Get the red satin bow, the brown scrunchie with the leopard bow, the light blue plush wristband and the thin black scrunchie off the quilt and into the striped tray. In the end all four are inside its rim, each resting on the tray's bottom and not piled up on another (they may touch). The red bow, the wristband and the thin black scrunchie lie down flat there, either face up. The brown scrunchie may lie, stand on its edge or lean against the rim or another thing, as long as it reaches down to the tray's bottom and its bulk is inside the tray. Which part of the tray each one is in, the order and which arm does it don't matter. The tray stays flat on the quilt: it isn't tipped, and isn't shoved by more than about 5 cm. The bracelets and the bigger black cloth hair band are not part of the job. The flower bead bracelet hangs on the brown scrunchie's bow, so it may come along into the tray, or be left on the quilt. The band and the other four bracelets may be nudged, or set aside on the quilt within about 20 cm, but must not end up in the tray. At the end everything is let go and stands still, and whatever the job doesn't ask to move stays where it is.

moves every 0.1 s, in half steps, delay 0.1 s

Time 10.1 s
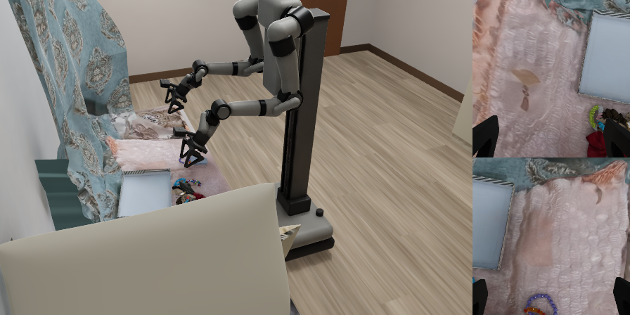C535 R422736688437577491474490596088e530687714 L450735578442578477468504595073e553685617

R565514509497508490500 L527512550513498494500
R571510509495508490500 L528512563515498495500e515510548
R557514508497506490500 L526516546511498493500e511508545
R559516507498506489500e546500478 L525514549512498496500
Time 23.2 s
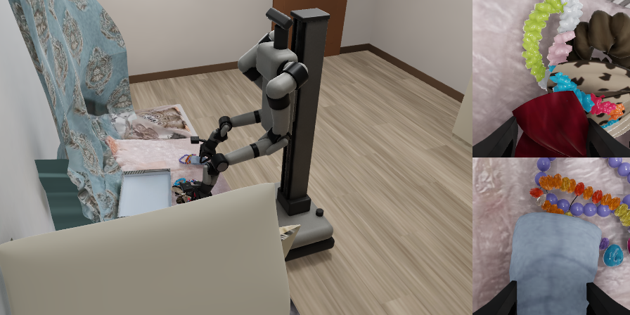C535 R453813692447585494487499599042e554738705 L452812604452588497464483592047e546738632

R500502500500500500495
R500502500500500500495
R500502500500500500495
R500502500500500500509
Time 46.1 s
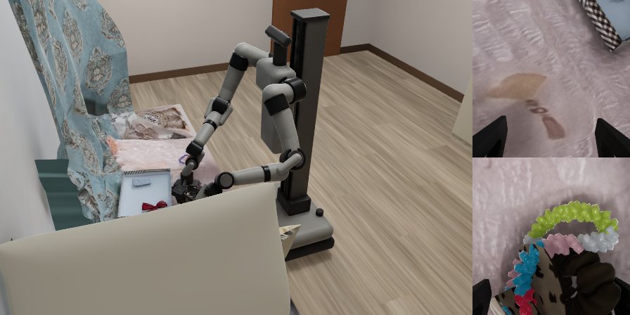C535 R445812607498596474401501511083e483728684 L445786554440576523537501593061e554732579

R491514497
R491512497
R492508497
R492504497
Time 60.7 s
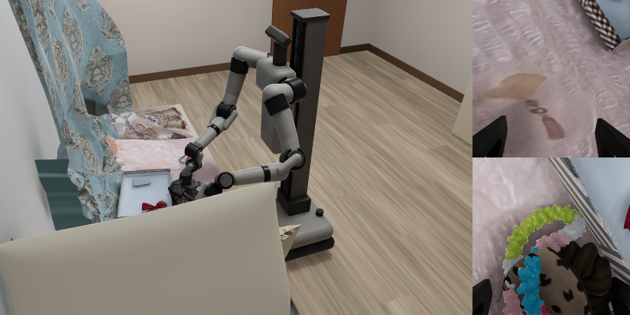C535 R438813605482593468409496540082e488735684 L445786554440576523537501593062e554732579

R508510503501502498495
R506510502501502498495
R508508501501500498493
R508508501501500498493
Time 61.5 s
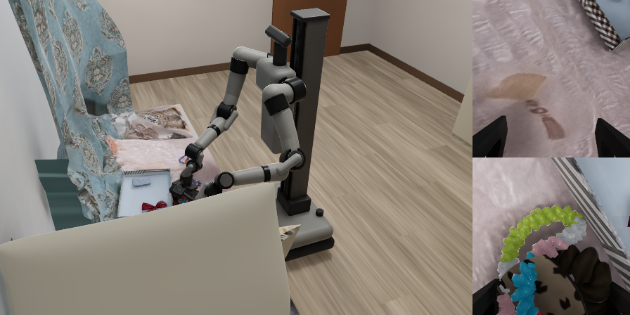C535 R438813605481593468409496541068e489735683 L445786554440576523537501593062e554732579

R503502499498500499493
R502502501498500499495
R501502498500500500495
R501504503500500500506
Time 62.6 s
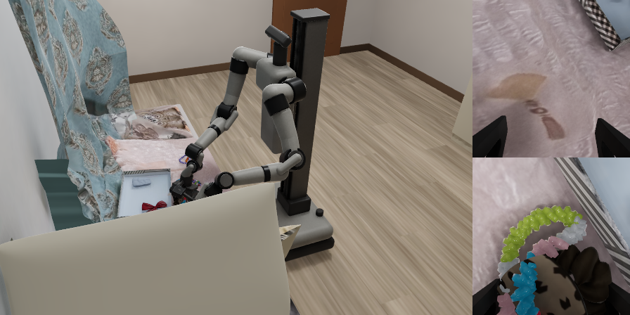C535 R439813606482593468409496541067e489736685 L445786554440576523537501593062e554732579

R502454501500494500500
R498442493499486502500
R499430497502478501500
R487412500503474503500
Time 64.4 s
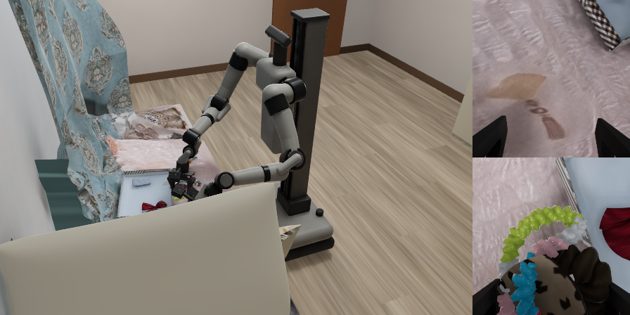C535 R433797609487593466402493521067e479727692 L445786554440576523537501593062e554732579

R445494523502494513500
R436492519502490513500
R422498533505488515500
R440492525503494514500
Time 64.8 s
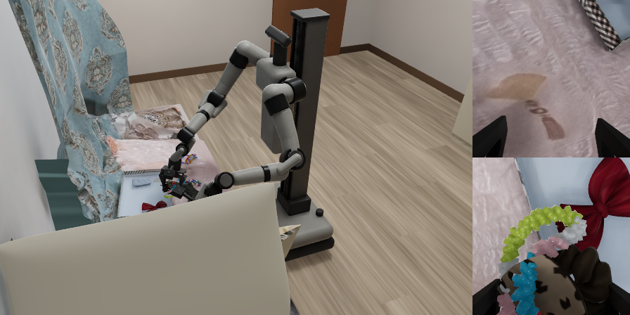C535 R423797613482593467402486514067e476723694 L445786554440576523537501593062e554732579

R446488519500492513500
R437492520500488513500
R423494532503488516500
R439492527503496514500
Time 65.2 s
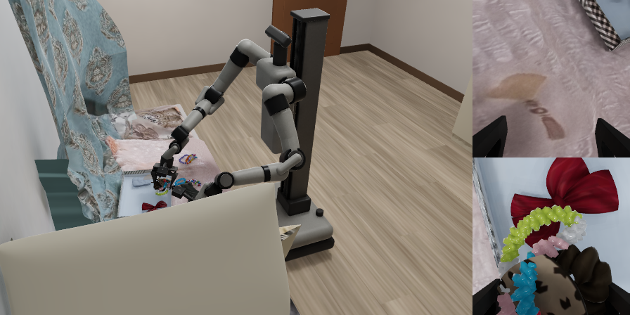C535 R412796617477591466403479507067e473719695 L445786554440576523537501593062e554732579

R456514516501496509500
R458540510501492509500
R469534510502494507500
R490534498
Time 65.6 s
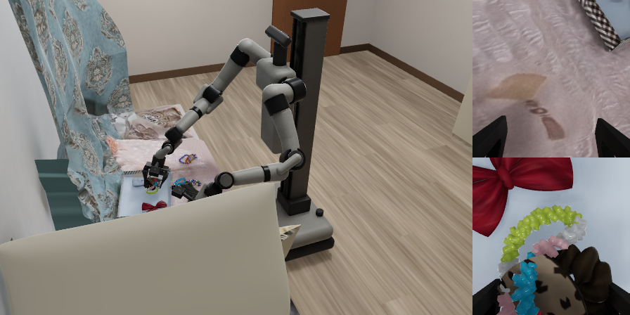C535 R403801623473591468404473505067e473718692 L445786554440576523537501593062e554732579

R500540483
R502542488
R505540493
R499518491497500501517
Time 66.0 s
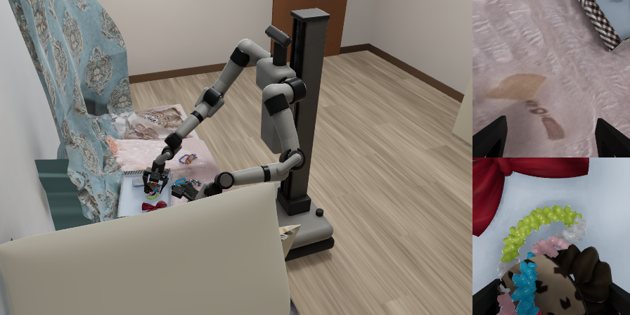C535 R403809622474591467404474504067e474718687 L445786554440576523537501593062e554732579

R500502489497500503517
R498496489499498504512
R496496492
R496496494
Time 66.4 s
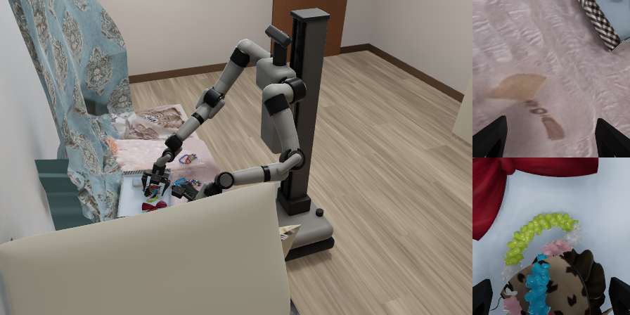C535 R403809621473590467404473504081e475718685 L445786554440576523537501593062e554732579

R495498496
R503478503
R509458510
R508430518
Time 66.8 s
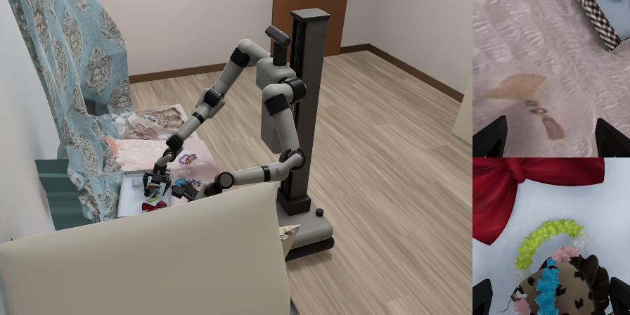C535 R408807619476590465403475502081e474718689 L445786554440576523537501593062e554732579

R494406523
R493438512
R495480509
R498502506
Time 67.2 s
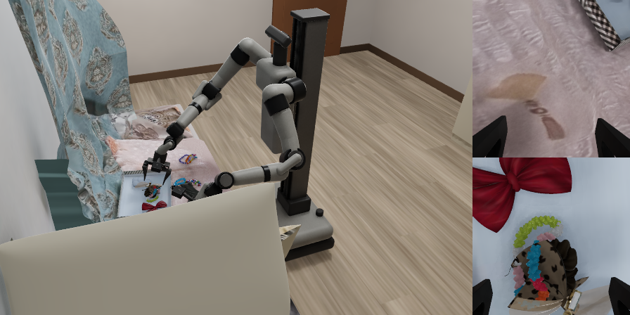C535 R405792621472590466404471503081e471715698 L445786554440576523537501593062e554732579

R504510508
R503506503
R503506503
R501506504
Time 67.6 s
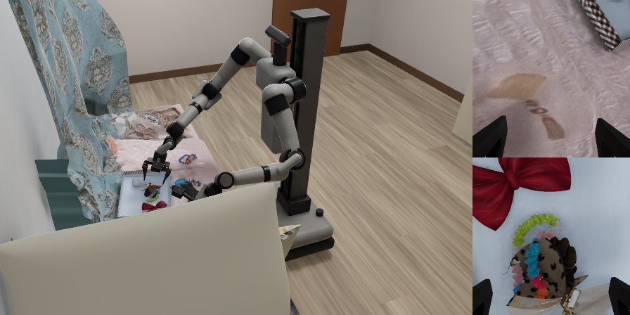C535 R406793621472590466404472503081e471715699 L445786554440576523537501593062e554732579

R499504502
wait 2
R522502510496514494495
R543502522491528488495
R557506531490534486495
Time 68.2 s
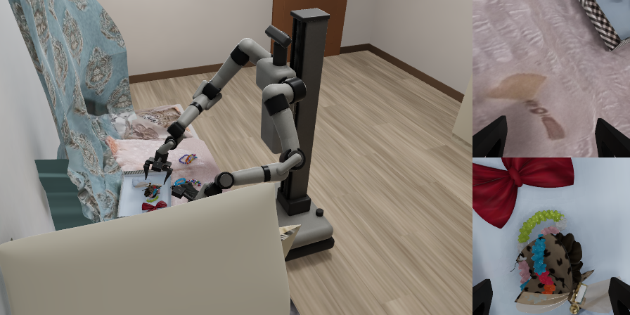C535 R412793624473590466404477516078e473719703 L445786554440576523537501593062e554732579

R552508538492536487493
R553508536492536487495
R554508532490534486493
R535510521495520492493
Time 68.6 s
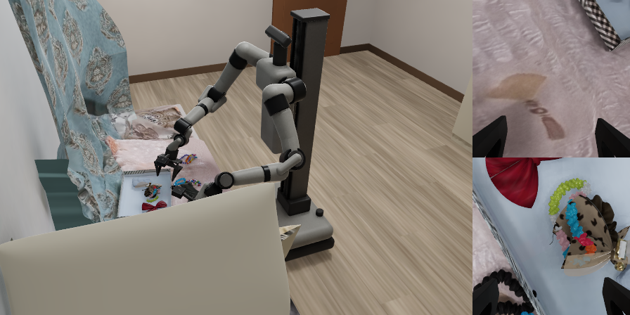C535 R420793629472590466409486538072e478727709 L445786554440576523537501593062e554732579

R531512520496518492493
R533506520495522490493
R531496515493522491493
R524508509496512494493
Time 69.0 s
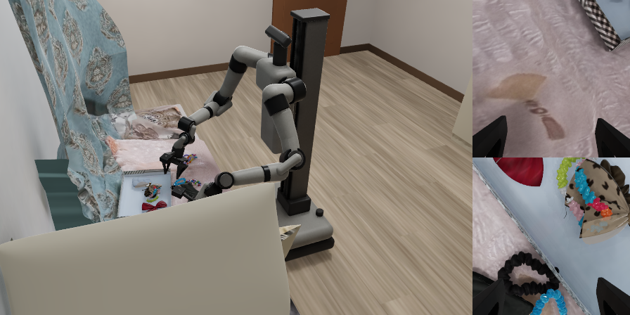C535 R426794634472590467414492551061e484735712 L445786554440576523537501593062e554732579

R521508506498508495493
R516498504495510496493
R513494505495512496493
R516500504497510497493
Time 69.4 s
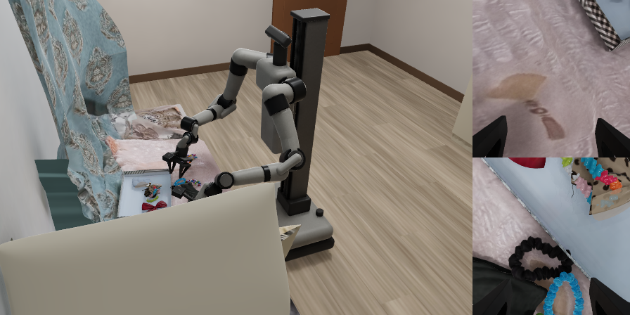C535 R429794636473591468418495557052e489740713 L445786554440576523537501593062e554732579

R518502504498508495493
R514500503495508496493
R509498503497510497495
R510500502499506497500
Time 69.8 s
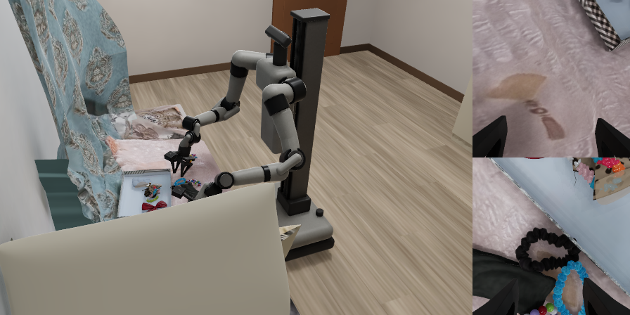C535 R432795637473591468421498562043e493743712 L445786554440576523537501593062e554732579

R506498496
R499496496
R499498497
R499498497
R499496497
hold
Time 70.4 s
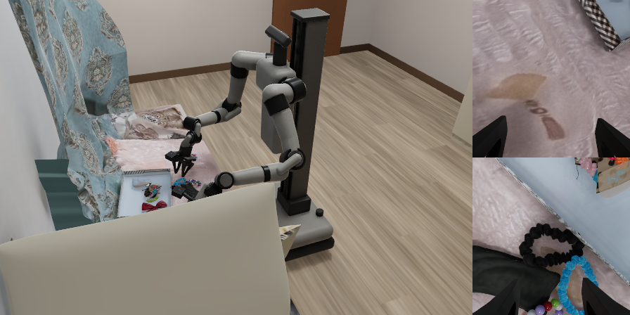C535 R433795637473591468422499562043e494744712 L445786554440576523537501593062e554732579

hold
hold
hold
R502520488501516496495
R507538475505532493495
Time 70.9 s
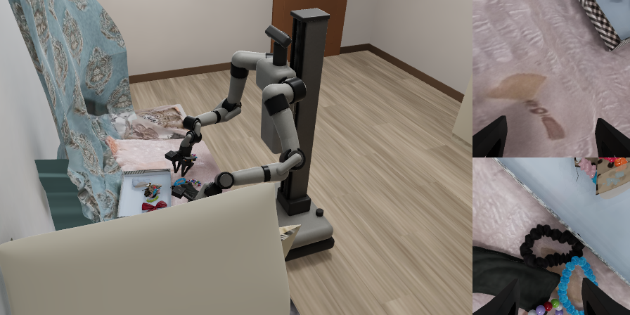C535 R432794636472591469425499566041e496745708 L445786554440576523537500593062e554732579

R517552466506536489495
R520554467507536488495
R506550472505528493495e543510411
R502548471501516496495e530502430
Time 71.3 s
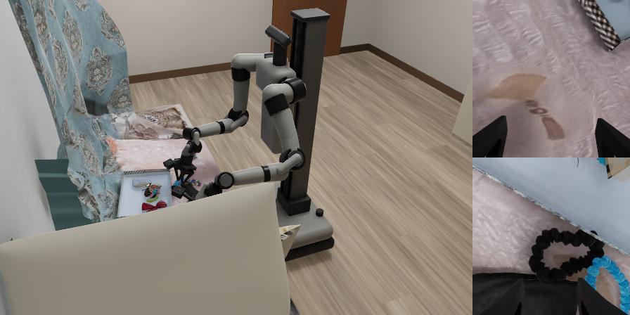C535 R434804632471594482443498582035e504749693 L445786554440576523537500593062e554732579

R501546475497506497495
R495546485501502498495
R489536494500500500495
R491526495
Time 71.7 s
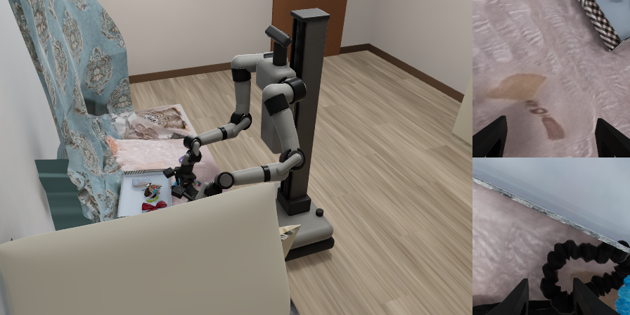C535 R435814629474595482446501584029e506748685 L445786554440576523537500593062e554732579

R491510495e504500482
R496506499e508502484
R502502494500500500495
R503504499501500498495
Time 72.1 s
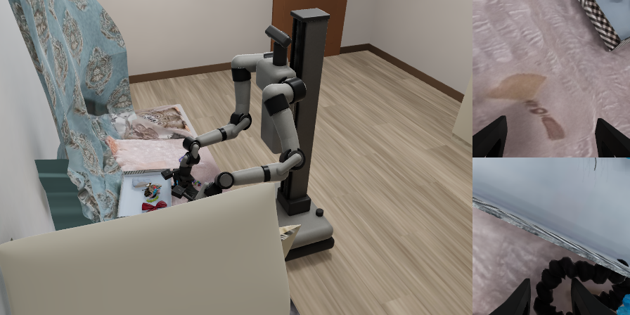C535 R432814628471594482446500584026e506748683 L445786554440576523537500593062e554732579

R503504499500498500495
R500504500500498500495
R500504500500500500495
R499504502500500500495
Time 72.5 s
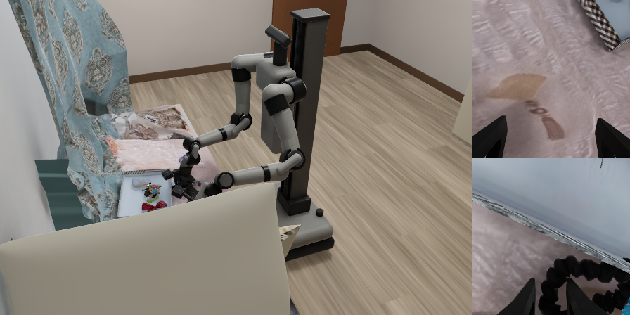C535 R433814628472594481446500584020e506748683 L445786554440576523537500593062e554732579

R500502500500500500495
R500502500500500500495
R500502500500500500495
R500502500500500500495
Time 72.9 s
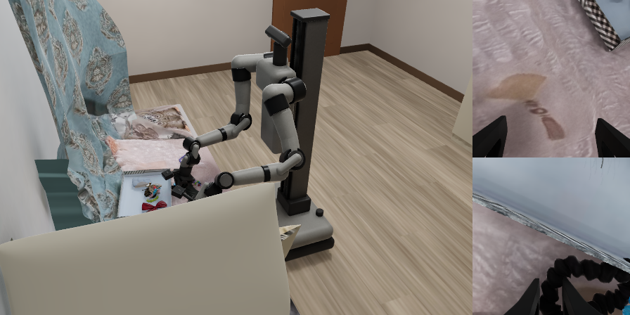C535 R433814628472594481446501584014e506748683 L445786554440576523537500593062e554732579

R500502500500500500495
hold
hold
hold
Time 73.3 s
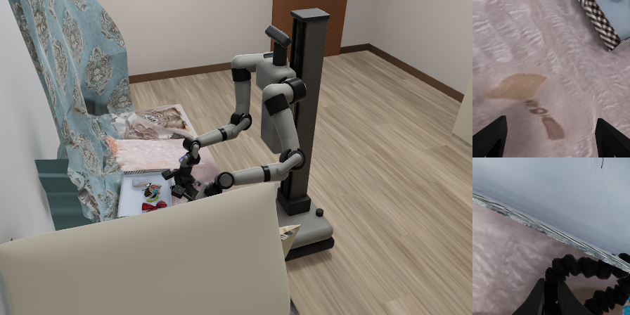C535 R433814628472594481446500584009e506748683 L445786554440576523537500593062e554732579

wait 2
R505494491
R511488483
R511474481499494502500
R506458483498488506500
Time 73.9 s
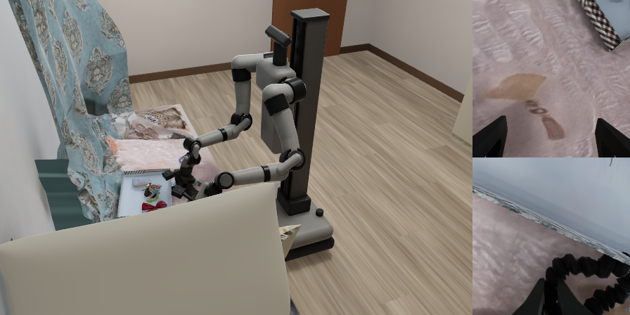C535 R435812625473594480444501583009e506748684 L445786554440576523537500593062e554732579

R500434494495478509500e500510530
R503422503493470508500e487508555
R496446505495480507500
R495486507501494504500
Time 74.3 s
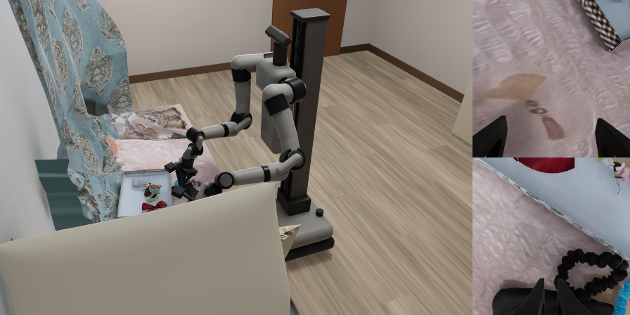C535 R434798624470591472432500573009e506749688 L445786554440576523537500593062e554732579

R503506503
R506508502
R502506501
hold
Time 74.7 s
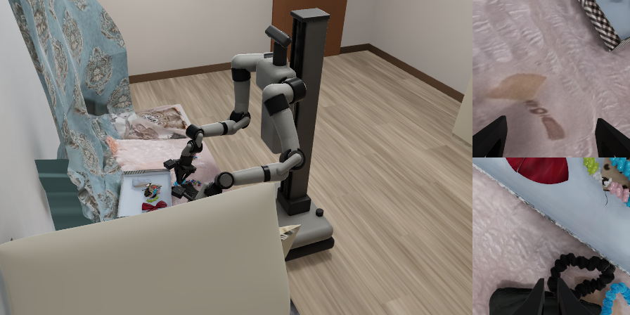C535 R434798624470591472432499573009e505749690 L445786554440576523537500593062e554732579

R502504501
R502504501
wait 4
R502516505504512495518
R505528510506526489518
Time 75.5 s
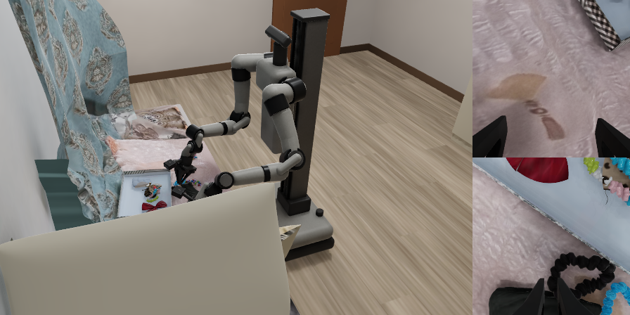C535 R434799625470592474434499575014e506748687 L445786554440576523537500593062e554732579

R508532507507532486512
R507528505507532486500
R504528501507528488500
R503528499506526489500e512476432
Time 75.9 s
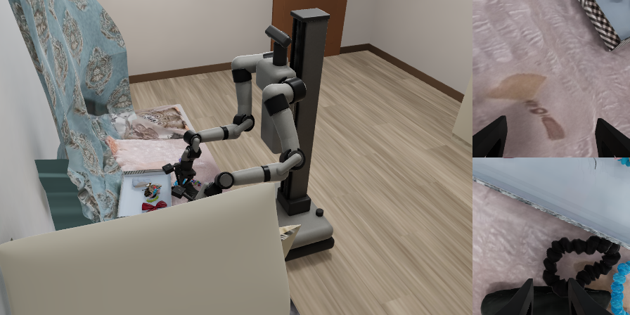C535 R436806628475596486451500587024e509747677 L445786554440576523537500593062e554732579

R497528497505516491500e503478446
R498522487499506491500
R495516490
R489508494501502498500
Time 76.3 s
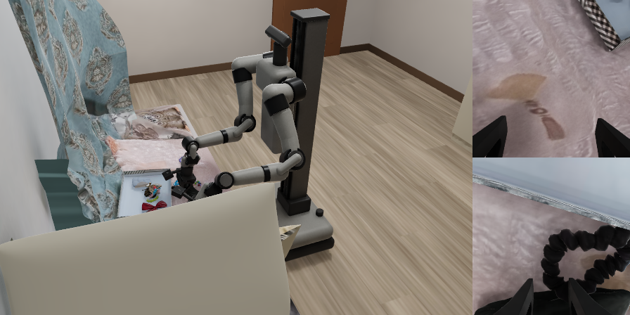C535 R437813628481598491458500591024e510744670 L445786554440576523537500593062e554732579

R488506493
R489508494
R492510497
R494510500
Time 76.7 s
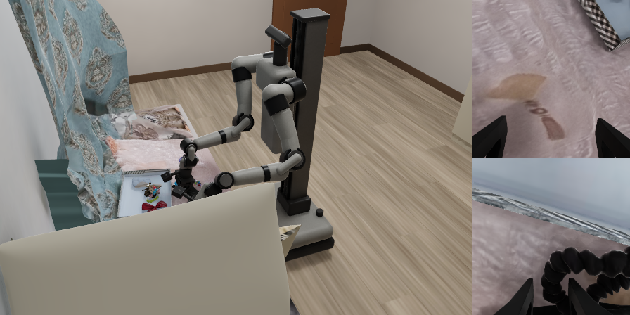C535 R436815627482598491458501591024e508742669 L445786554440576523537500593062e554732579

R494508498
R494508500e503498491
R492504497e505498491
R494500498497500501495
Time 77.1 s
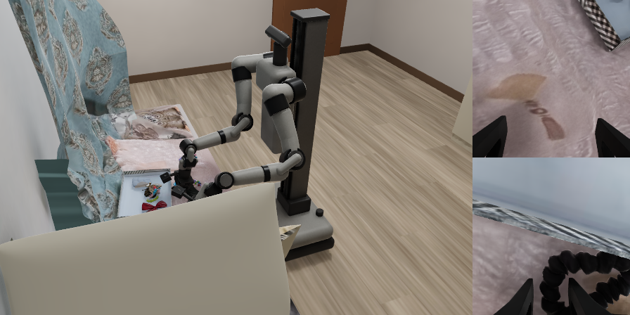C535 R435815627481598492458499591024e507741668 L445786554440576523537500593062e554732579

R499502497497500501495
R498502499497500501495
R498502499500500500495
R498502499500500500495
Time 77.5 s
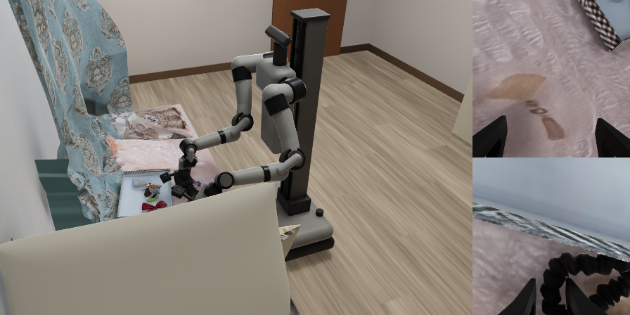C535 R435815627481598491458500591019e507741668 L445786554440576523537500593062e554732579

R497500501499500502495
R497502503499500502495
R500502500500500500495
R499502502502500501495
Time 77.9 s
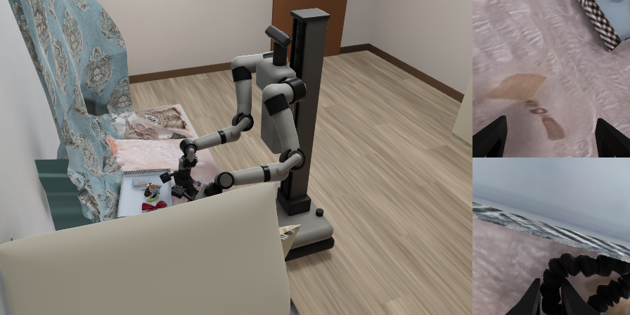C535 R435815627481598490458501591013e507741667 L445786554440576523537500593062e554732579

R497500501500500500495
hold
hold
hold
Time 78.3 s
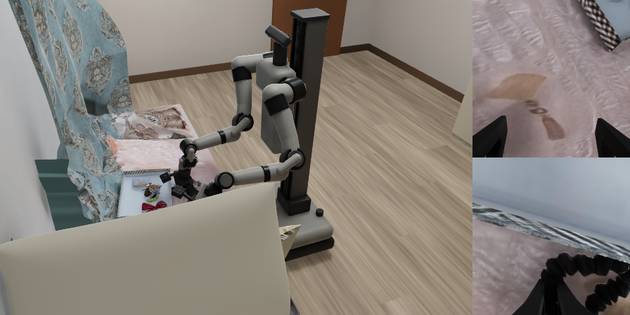C535 R435815627481598490458501591008e508741668 L445786554440576523537500593062e554732579

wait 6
R501504503
R501504503
hold
R502494501
R501484503
R501476498
R501474492
R501462492495492509500
